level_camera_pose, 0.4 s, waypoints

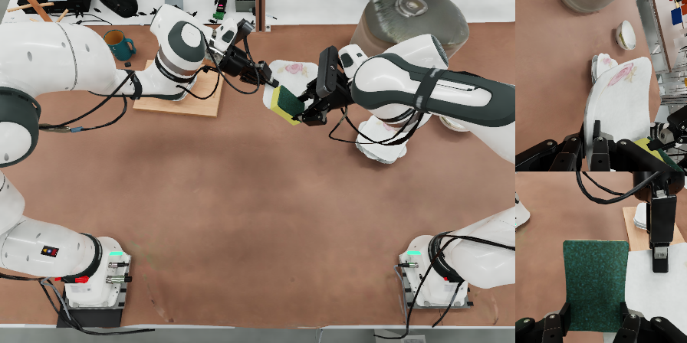R 99 713 453, -68 72 10, 16 1 99, 54. L 38 745 560, 82 56 -13, 49 -80 -35, 10. Camera 1032, -1 93 36, 100 1 0
R525678363432572510516501599054 L509686390582556487549420465010

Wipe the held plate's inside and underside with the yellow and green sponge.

R524681372430571511516501599014 L510685389582555487549420466000
